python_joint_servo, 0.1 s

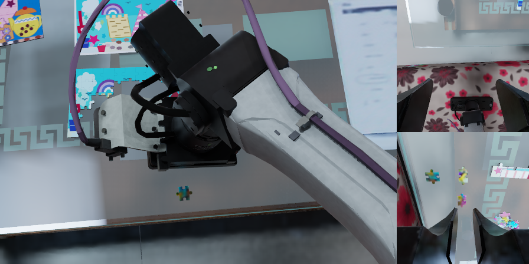R joints 36 124 104 -58 -12 -55, 355 -30 45, 3 28 -96, 100 3 4, 21. L joints 10 85 111 -87 6 9, 277 340 294, 50 -1 -87, -1 -100 1, 87. Camera 155 -28 704, 32 1 -95, -7 -100 -3
right.servo_j([0.625, 2.160, 1.808, -1.020, -0.216, -0.956])
right.gripper.move(0.021)
left.servo_j([0.182, 1.482, 1.933, -1.511, 0.099, 0.163])
left.gripper.move(0.087)

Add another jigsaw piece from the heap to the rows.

right.servo_j([0.541, 2.126, 1.763, -0.912, -0.307, -0.961])
